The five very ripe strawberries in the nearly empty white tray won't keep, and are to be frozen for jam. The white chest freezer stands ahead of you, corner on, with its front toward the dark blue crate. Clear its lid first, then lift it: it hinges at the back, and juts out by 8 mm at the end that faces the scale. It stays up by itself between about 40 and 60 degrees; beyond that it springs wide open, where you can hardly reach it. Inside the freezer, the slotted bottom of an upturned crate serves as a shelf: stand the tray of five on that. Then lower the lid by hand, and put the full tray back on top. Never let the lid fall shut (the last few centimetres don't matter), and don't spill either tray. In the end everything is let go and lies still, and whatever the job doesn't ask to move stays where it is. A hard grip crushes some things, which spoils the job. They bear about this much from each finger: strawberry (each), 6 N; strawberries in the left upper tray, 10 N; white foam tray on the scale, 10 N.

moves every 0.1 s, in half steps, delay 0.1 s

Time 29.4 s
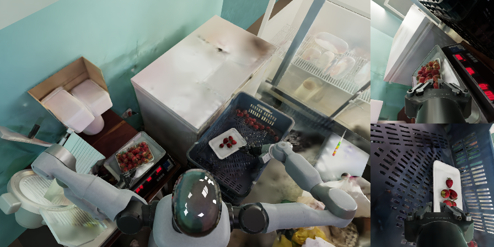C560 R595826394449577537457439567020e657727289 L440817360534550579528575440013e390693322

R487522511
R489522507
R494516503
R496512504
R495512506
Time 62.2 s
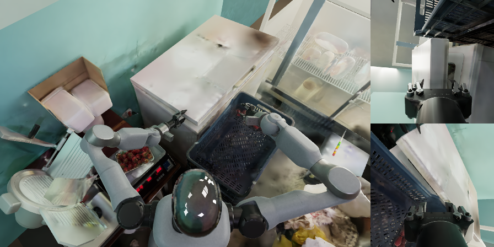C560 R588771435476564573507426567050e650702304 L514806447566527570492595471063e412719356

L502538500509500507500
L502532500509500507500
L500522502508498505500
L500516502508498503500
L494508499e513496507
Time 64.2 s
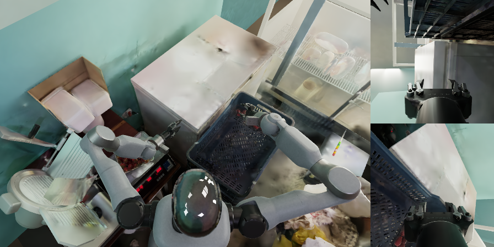C560 R588771435476564573507426567050e650702304 L505815436563525573486597479063e412719356

L493490493
L493490493
L495490493
L497494494
L498496498
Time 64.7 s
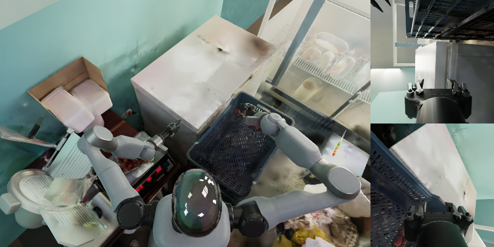C560 R588771435476564573507426567050e650702304 L504813434563525573486597479063e410718354

hold
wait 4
L482494478
L464486456
L457484444
L461482442
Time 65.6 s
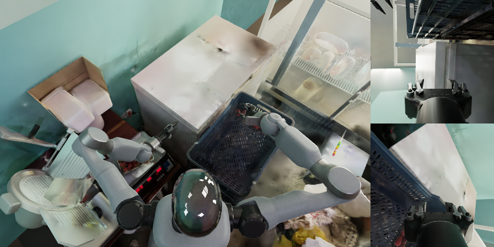C560 R588771435476564573507426567050e650702304 L499811429563526573485597479063e405715350

L461484442
L459488442
L461490444496498498460e449494443
L459492444494496497460e448498437
L459494446490488495465
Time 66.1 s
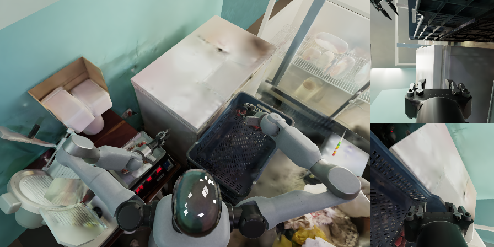C560 R588771435476564573507426567050e650702304 L488807415563526573486596478043e394712338

L459496444485484493484
L461498442485484491494
L461500444485484491500
L461504444485484491500
L459500446487484491500e460514410
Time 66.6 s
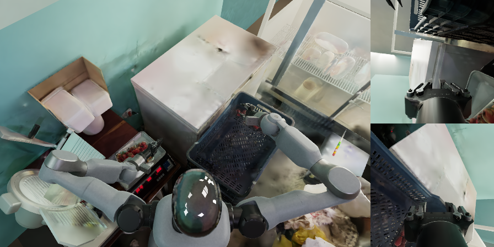C560 R588771435476564573507426567050e650702304 L477807402554532578496594465018e383711321

L459502446487482491500e464510410
L459502446485482491500
L461502444485484491500
L459500446487484493500
L459504446487484493500
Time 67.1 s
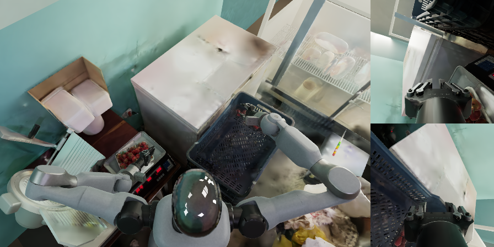C560 R588771435476564573507426567050e650702304 L465808388544538582509588454018e379708307

L459504446485484493500
L457504444485484493500
L459502446487484493500
L457508446485484491500
L457510446485484491500
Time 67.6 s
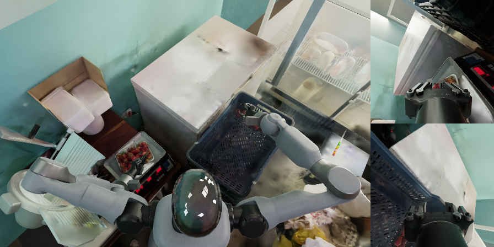C560 R588771435476564573507426567050e650702304 L454809375535545582522581446018e384695309

L456518450488486495500
L460526450490488495500
L466536459494494497500
L469538469
L472534477
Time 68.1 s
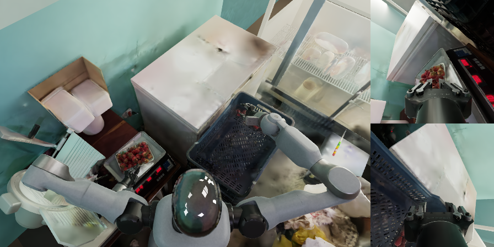C560 R588771435476564573507426567050e650702304 L445815363530550581531575442018e385693311

L483520486
L487518489
L489518491
L485520489
L489514493
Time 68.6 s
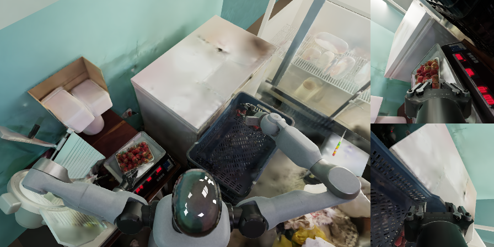C560 R588771435476564573507426567050e650702304 L442820360529550581531575442018e382698310

L491512493
L491512493
L491512493
L490510495
L492510495
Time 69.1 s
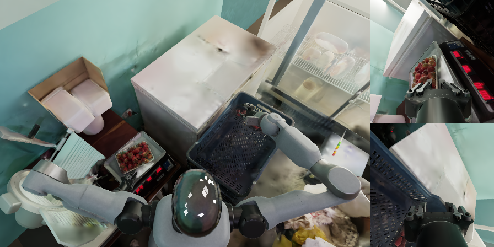C560 R588771435476564573507426567050e650702304 L440823358529550581531575442018e381701309

L494508495
L496504498
L496502500
hold
hold
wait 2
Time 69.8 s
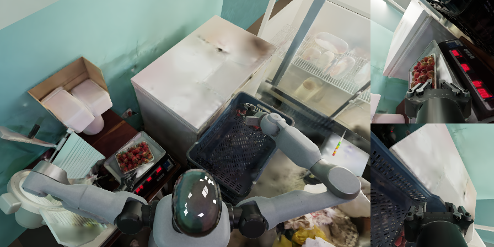C560 R588771435476564573507426567050e650702304 L439824358529550581531575442018e381702309

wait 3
L502502504
L503504506
L503504506
L501504508
L501506508
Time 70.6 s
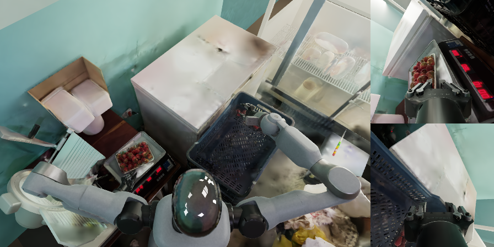C560 R588771435476564573507426567050e650702304 L440824359529551581531575442018e380703308

L501504508
L501504508
L503506510
L503504508
L501502508
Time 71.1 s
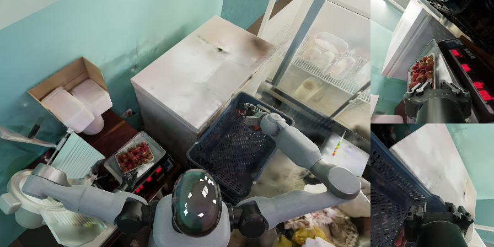C560 R588771435476564573507426567050e650702304 L440826360529551581531575442018e379704307

L501504510
L501504510
L503502510
L503504510
L503502508
